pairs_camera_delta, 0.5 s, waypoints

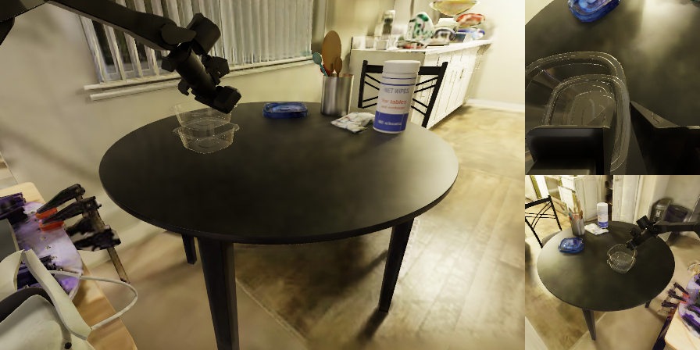R -116 -185 731, 33 39 86, 76 43 -48, 13. Camera 295, -3 -89 -46

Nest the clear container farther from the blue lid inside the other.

position x=+1 y=+17 z=+8 rotation rx=-0.5 ry=+0.2 rz=-0.4 grip=-13
